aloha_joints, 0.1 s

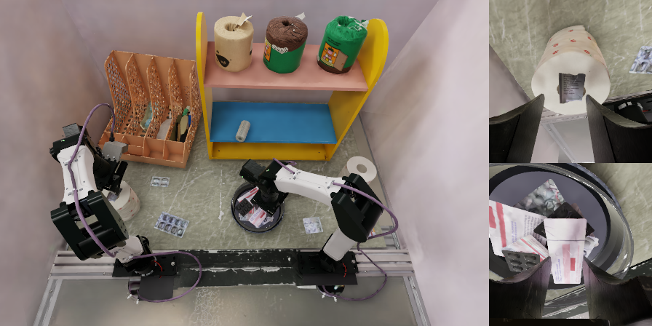R joints 49 96 61 -57 10 88, 177 -91 46, 13 -12 -98, -63 -78 1, 40. L joints 28 83 70 -69 7 45, 218 426 137, 18 -4 -98, -30 -96 -1, 54. Camera -175 24 944, 52 -5 -85, -2 -100 4
[0.485, 1.448, 1.215, -1.199, 0.130, 0.792, 0.60, 0.856, 1.671, 1.070, -0.991, 0.168, 1.536, 0.44]

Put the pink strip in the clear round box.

[0.468, 1.457, 1.171, -1.175, 0.113, 0.762, 0.53, 0.855, 1.675, 1.042, -0.950, 0.163, 1.536, 0.60]
